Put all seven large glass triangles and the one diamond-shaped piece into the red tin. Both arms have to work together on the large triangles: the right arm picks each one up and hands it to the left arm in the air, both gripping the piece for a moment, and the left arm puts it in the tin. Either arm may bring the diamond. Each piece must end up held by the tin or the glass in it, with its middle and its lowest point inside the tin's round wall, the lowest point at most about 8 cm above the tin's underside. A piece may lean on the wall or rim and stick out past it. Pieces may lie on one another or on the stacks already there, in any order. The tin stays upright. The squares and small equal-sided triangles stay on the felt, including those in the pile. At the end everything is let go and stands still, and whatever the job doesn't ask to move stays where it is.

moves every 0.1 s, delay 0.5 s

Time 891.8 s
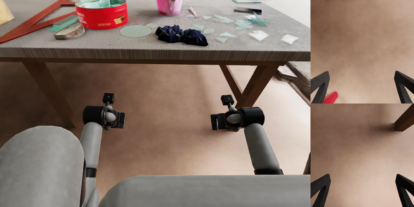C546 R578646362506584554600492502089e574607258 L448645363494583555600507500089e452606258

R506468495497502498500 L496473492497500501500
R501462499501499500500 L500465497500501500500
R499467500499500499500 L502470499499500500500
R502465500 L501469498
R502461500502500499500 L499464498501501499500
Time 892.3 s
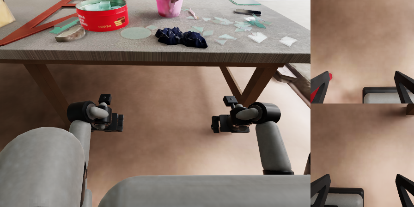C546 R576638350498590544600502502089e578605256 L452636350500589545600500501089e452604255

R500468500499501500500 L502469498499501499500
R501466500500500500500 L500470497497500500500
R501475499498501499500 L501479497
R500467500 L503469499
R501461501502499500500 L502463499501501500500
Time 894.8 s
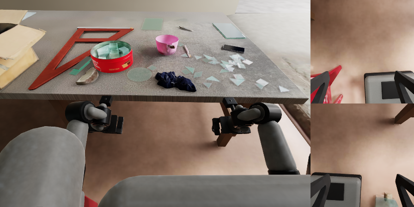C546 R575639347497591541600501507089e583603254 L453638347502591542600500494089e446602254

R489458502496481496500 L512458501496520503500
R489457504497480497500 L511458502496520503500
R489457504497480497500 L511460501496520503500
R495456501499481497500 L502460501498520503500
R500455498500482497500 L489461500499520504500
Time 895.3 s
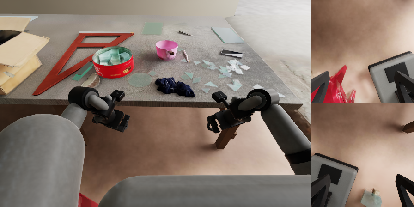C546 R568633347487594531592500538089e600591264 L463631347512594533593501463089e432590262

R509458491502485498500e523421494 L473468497499517505500e480412492
R512461486503487500500e520425482 L467472495500514504500e486427482
R517466482502489499500 L463477493500512504500
R516468481502489499500 L463480491500512503500
R514470479502489500500 L466484486499512502500
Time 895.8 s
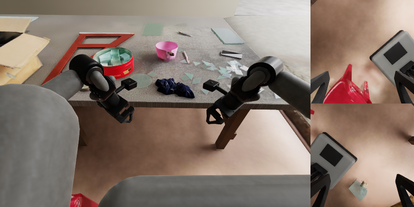C546 R561616346480596517573503568089e613563275 L470616346520596519573499432089e419561273

R517470479502489500500 L462485487499512503500
R514478487502493499500 L474490490498508503500
R514479486502494499500 L475490489498508503500
R510475482501490501500 L473488488498511502500
R516471477501489500500 L462485486498511503500
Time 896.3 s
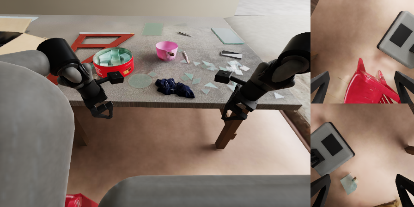C546 R566600337474596514557503582089e621532266 L456605343520597514553501415089e413531265

R512479485501493499500 L472489491499507502500
R510481484501494499500e489483471 L473489491499507503500
R508478483501492501500e488486468 L472488488498511502500
R510469487504491501500 L463485486498512503500
R510474495505493499500 L472490489499507503500
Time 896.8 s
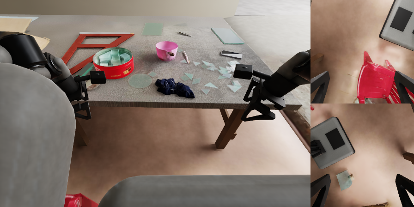C546 R572588329470595512543502590089e619509251 L443599338519598509536502407089e413517255

R508489492501497499500 L477491490499506502500
R503494494 L480492491498508501500
R503494495500498500500 L477491491498506502500
R502494496e500504492 L482492492499505502500
R502495497500498500500e502506493 L487494493499505501500
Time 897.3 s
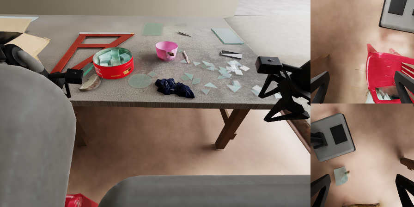C546 R577578321467594510530501595089e612498236 L428593334517598506519502402089e415508248

R500493501 L488495494498503501500
R498493503 L490496495498502501500
R499497501 L491497495499503501500
R499498501 L491497495499503501500
R499498501 L490496495499502502500
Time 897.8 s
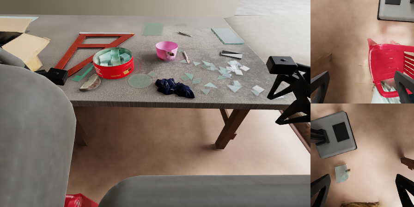C546 R580576317466594507528502596089e610496231 L420589331516599503507502400089e417505246

R499498501e503507498 L491496495499503502500
R499498501e504508498 L494498496
R498497503 L496499497
R498495504 L498499497
L498499497
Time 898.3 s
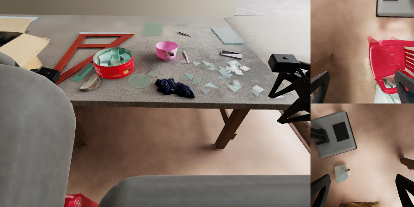C546 R580575317467594508527502596089e610497230 L416588330516599502503502400089e417504245

L498499497
L498500497
L499500497
L499499498
L499499499
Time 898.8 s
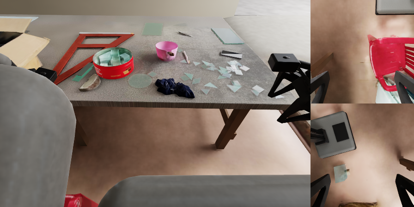C546 R579574317466594508526501597089e611499229 L415587329515599502501502400089e418503245

hold
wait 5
B505500499
B510499499
B515498499
B518498500
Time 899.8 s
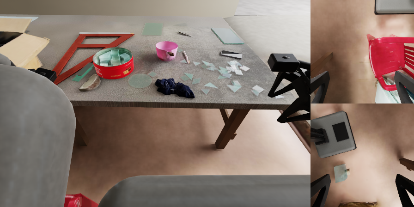C546 R579574318466594508526501597089e611499230 L415587329514599501500501400089e418503245

B519497500
B519497499
B519497499
B519497499
B519497499
B519497499
B519497500
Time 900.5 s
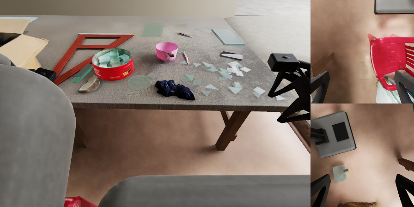C546 R575574319466594508525501597089e608499231 L410587329514599501501501400089e414503245

B519497500
B519497499
B519497499
B519497499
B519497499
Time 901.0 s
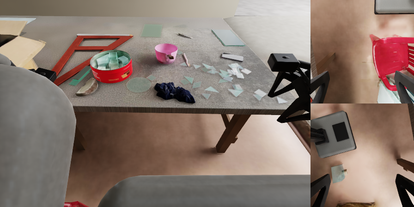C545 R576576322466594507525501597089e609500234 L411589330514599501502501400089e415505247

B519497500
B519497499
B519496499
B520496500
B520496500
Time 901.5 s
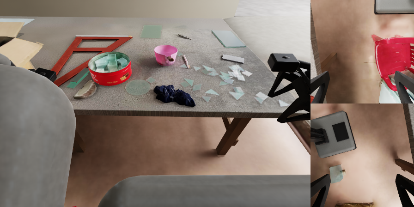C546 R577572316466594508526501597089e609496228 L412585327514599501501501400089e416501243

B520497499
B519497499
B519497499
B519497499
B519497499
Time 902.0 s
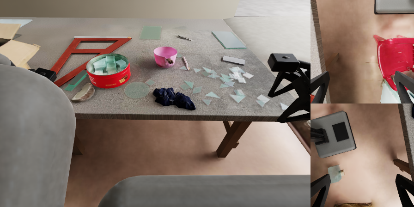C546 R574575321466594508526501597089e606500233 L410588332514599501501501400089e413504248

B519497500
B519497500
B519497499
B519497499
B519497499
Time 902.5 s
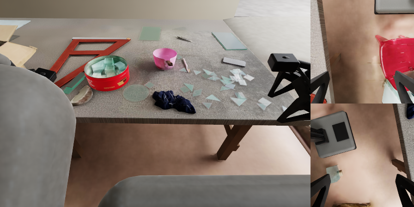C545 R578570316467594509528501596089e608495228 L414583331514599501498501400089e415499247

B519497500
B519497500
B519497499
B519497499
B519496499
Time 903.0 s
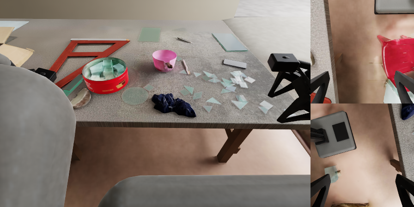C546 R578573316467594508527501596089e608497228 L413585329514599501499501400089e415502245

B519496499
B519496499
B519497500
B519497500
B519497499
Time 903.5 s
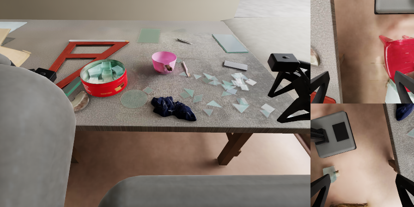C545 R577574318467594508526501597089e609498230 L412586330514599501500501400089e415502246

B520497499
B520497499
B520497499
B519497499
B519497499
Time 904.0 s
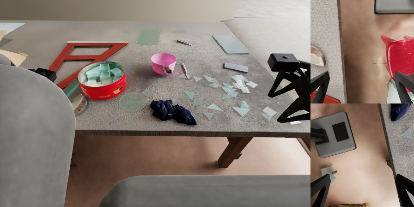C546 R577573320467594508526501597089e609497232 L412586332514599501500501400089e415502248

B519497500
B519497500
B519497499
B519497499
B519497499
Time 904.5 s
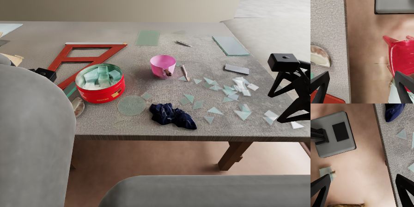C545 R579574319467594508526501596089e610498230 L414587331514599501500501400089e417503247

B519497500
B519496500
B519496499
B519496499
B519497499
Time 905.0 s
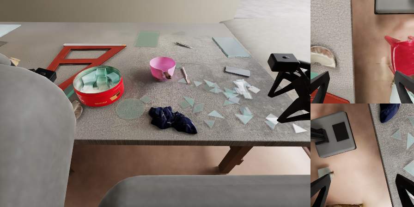C546 R576575319467594508526501596089e608499230 L411587330514599501500501400089e414503246

B519497499
B519497499
B519497500
B519497500
B519497499
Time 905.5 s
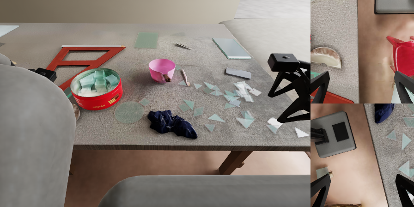C545 R577577319466594508526501597089e609501231 L413589329514599501501501400089e416505245

B519497499
B519497499
B519497499
B519497500
B519497500
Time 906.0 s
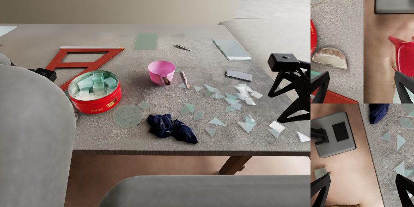C546 R577575317466594508526501597089e609499229 L412587328514599501501501400089e415503244

B519497499
B520497499
B520497499
B520496499
B519496499
